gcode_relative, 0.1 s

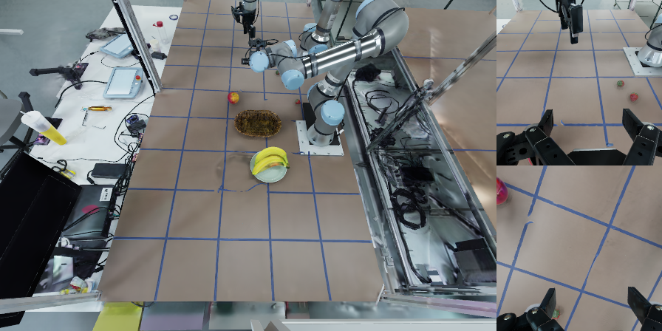R 438 -194 252, 1 -4 -100, 38 -92 4, 88. L 397 101 301, 1 -82 -57, -100 -1 0, 87. Camera 454 1131 1030, -3 -48 -88, -100 -1 4

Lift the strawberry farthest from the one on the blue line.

T1 G91 G1 X-19.3 Y0.8 Z-17.7 A0.2 B0.1 C2.4 S87.6
T2 G91 G1 X-0.2 Y0.2 Z-0.4 A0.0 B0.0 C0.0 S87.5
